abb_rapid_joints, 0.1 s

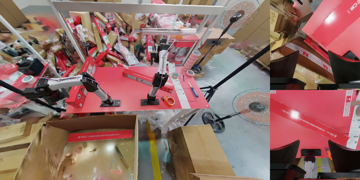R joints -12 85 111 -86 -6 -9, 276 -266 325, 50 0 -86, -2 -100 -1, 87. L joints 106 101 107 -80 25 63, -58 575 238, 34 35 -87, 65 -76 -5, 87. Camera -415 1 902, 55 -6 -83, -5 -100 3
T_ROB_R: MoveAbsJ [-12.0,84.5,110.6,-86.3,-5.7,-9.2], vmax, fine, tool0;
T_ROB_R: g_MoveTo 87.0;
T_ROB_L: MoveAbsJ [106.1,101.1,107.3,-80.4,25.1,63.0], vmax, fine, tool0;
T_ROB_L: g_MoveTo 86.6;

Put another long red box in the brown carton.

T_ROB_L: MoveAbsJ [98.6,103.4,109.2,-79.2,21.1,60.4], vmax, fine, tool0;
T_ROB_L: g_MoveTo 87.0;
